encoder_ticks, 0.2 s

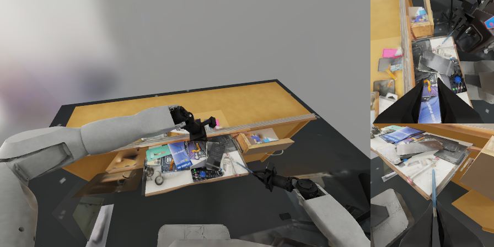R joints 31 -39 -7 106 -13 -10 45, 394 -319 9, 51 64 -57, 78 -63 0, 7. L joints 67 41 -88 -102 42 37 35, 522 -43 171, 1 -61 -79, -100 -1 -1, 29. Torso joints -343. Base. Camera 160 59 727, 63 0 -77, 0 -100 0
2401,1604,1969,3252,1899,1929,2565,7,2811,2519,1049,886,2530,2464,2443,29,-343,0,0,2048

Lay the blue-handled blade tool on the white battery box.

2401,1604,1968,3254,1899,1925,2565,0,2811,2519,1049,886,2530,2464,2443,30,-343,0,0,2048
